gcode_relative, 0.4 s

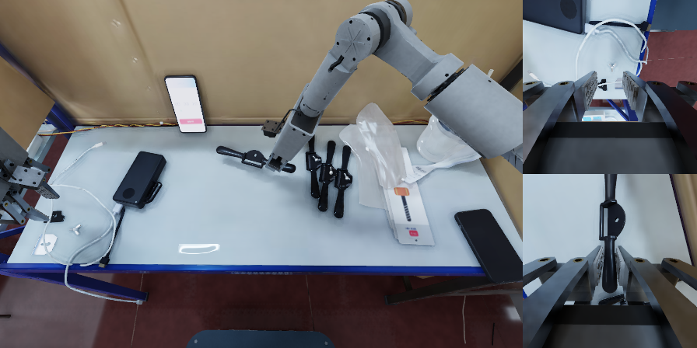R 551 -39 68, 13 26 -96, 92 -38 2, 17. L 416 386 124, 0 14 -99, -100 0 0, 36. Camera 232 -21 545, 51 2 -86, 1 -100 -2

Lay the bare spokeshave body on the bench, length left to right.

T1 G91 G1 X27.4 Y-3.7 Z-5.5 A3.8 B-2.4 C10.2 S0.0
T2 G91 G1 X0.0 Y0.0 Z0.0 A0.0 B0.0 C0.0 S38.4
